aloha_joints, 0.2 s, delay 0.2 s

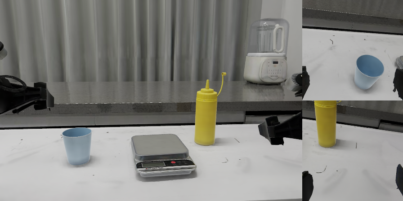R joints 3 0 2 -1 20 -7, 179 -284 136, 94 5 -33, 11 -98 15, 99. L joints -5 19 -8 -9 15 0, 202 261 180, 92 -13 -36, -9 -99 12, 99. Camera -285 19 291, 98 -4 -21, -4 -100 0
[-0.092, 0.333, -0.146, -0.163, 0.258, 0.005, 1.00, 0.055, -0.009, 0.041, -0.013, 0.343, -0.114, 1.00]

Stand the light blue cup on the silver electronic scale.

[-0.204, 0.739, -0.381, -0.086, 0.362, -0.021, 1.00, 0.055, -0.009, 0.041, -0.013, 0.343, -0.114, 1.00]
